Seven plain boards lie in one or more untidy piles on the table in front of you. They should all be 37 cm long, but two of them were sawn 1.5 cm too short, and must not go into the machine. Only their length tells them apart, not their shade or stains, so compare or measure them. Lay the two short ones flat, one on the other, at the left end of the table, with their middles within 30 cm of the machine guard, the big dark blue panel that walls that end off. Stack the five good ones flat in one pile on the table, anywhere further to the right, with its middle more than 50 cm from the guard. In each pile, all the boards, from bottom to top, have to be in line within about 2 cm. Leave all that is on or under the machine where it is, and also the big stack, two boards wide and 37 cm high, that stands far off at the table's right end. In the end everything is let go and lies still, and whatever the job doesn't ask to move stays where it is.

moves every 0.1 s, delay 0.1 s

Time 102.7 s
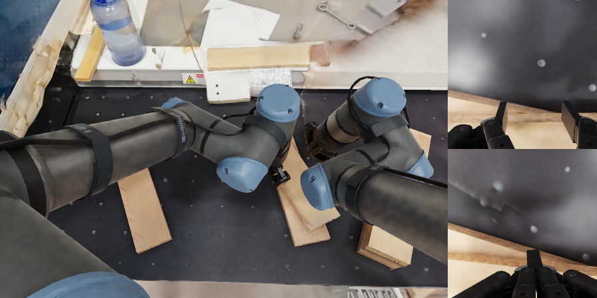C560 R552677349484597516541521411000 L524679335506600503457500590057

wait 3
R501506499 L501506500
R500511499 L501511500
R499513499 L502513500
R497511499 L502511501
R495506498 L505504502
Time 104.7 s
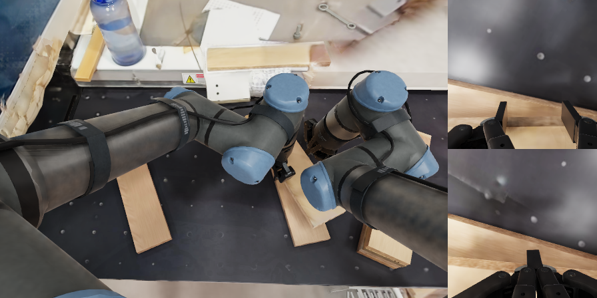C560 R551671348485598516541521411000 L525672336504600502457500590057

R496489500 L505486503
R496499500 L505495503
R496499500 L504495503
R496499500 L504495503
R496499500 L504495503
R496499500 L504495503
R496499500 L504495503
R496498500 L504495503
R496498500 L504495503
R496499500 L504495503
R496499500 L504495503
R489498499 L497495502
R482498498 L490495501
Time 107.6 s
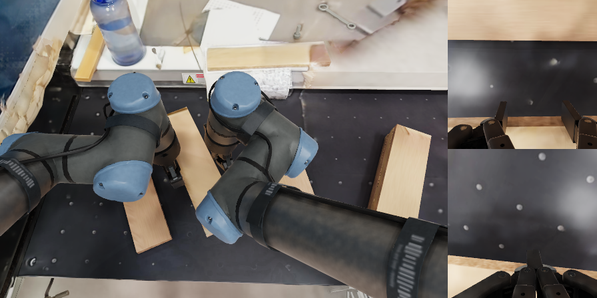C560 R487665341485598516541521411000 L461666329504600501458501591057

R442498493 L451498497
R442499492 L451499497
R442502492 L451502496
R442504492 L451505496
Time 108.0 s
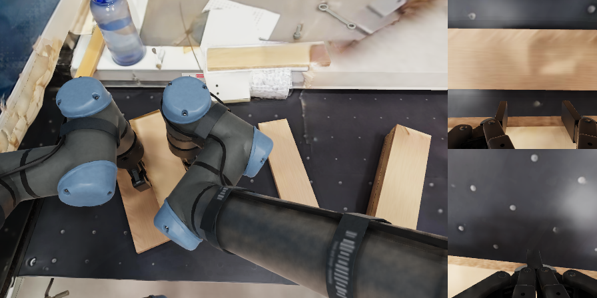C560 R467665339486598517540521411000 L441666327504600501458501591057

R446510492 L455511497
R450514493 L458516498
R461521494 L470523499
R471525495499500501500 L480527500
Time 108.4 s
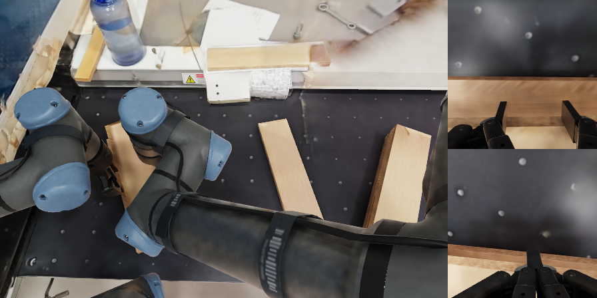C560 R450670337486598517540521411000 L424671325504600501458501591057

R484524496 L493525501
R489519497 L498520502
R493513497 L502514502
R494511497 L503512502
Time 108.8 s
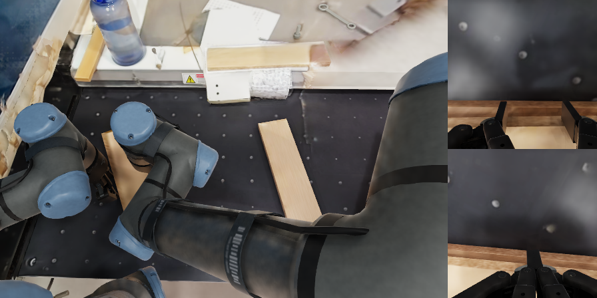C560 R446678337486598516540520411000 L420680325504600502458500591057

R494505497 L503506501
R494501497 L503503501
R494498497 L503500501
R494498497 L503500502
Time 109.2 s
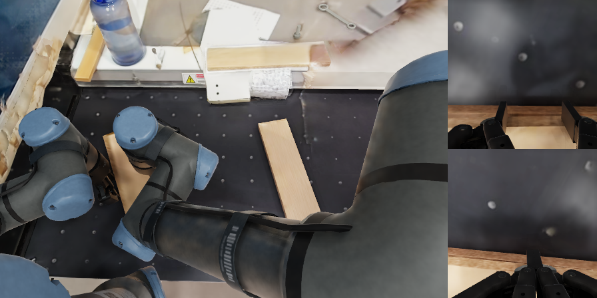C560 R446681337486598516540520411000 L420682325504600501458501591057

R494498497 L503499502
R494498497 L503499502
R494498497 L503499502
R494498497 L503499502
R504493501 L495493498
R513489506 L487487495
R518472507 L488471495
R517461505 L495459498
R532458502499502500500 L522458502501502500500
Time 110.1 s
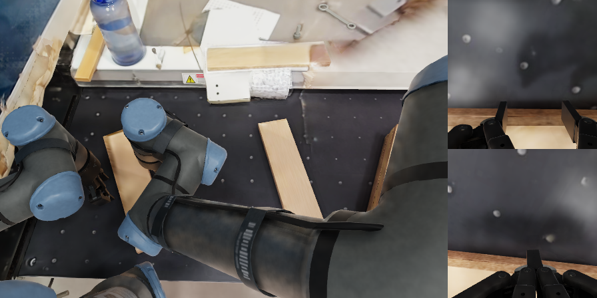C560 R450675338485598516540520411000 L417676323506600502458501591057

R549466503497503501500 L542466504501504499500
R568480502496504501500 L564480506502505498500
R572489501495504501500 L569488507502504498500
R576498501496504501500 L575497507501504498500
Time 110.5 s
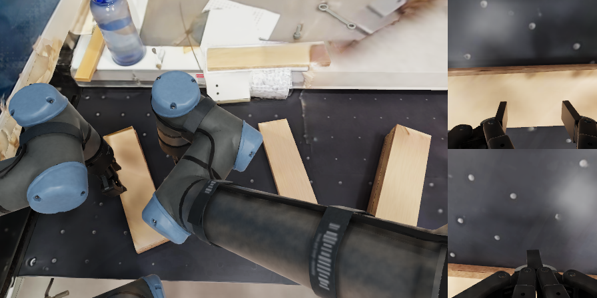C560 R468664339485598513537517409000 L433665325507600503462500593057

R577501501495504501500 L575499508501505498500
R576502501496504501500 L575501508501505497500
R576502501495505501500 L576502507501505497500
R576502500495504501500 L575502507501505498500
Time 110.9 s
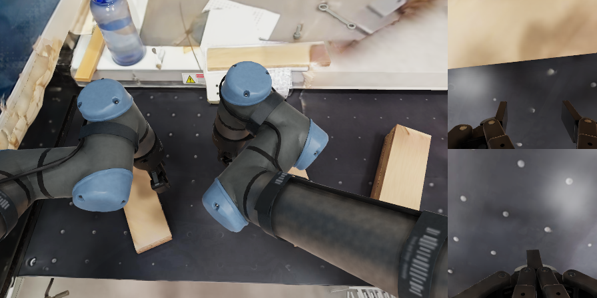C560 R496664339485599508532512406000 L460665327510599503468500595057

R576503500495504501500 L576502507501505498500
R576503500496504501500 L576502507501505498500
R576503501496505501500 L576503507501504498500
R575506500495505502500 L576506507501504498500
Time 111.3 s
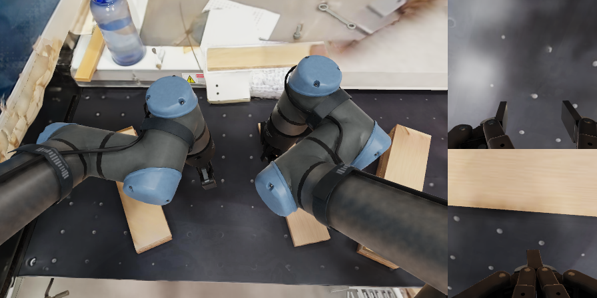C560 R524665340484599503526507404000 L488666330513599504474500597057

R573509500495504502500 L576508507501504498500
R563517500496503502500 L568516507500504498500
R554522500497503501500 L561521506500504498500
R533530499498502501500 L542529504500503498500
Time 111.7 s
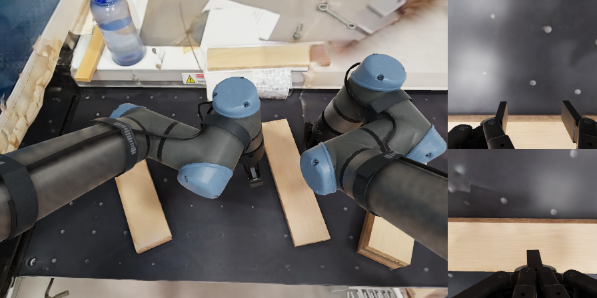C560 R550670340482598498521502402000 L514670332515599504479499598057

R518533499 L530532503
R503530499 L514529502
R500524499 L508524501
R498512499 L503512501
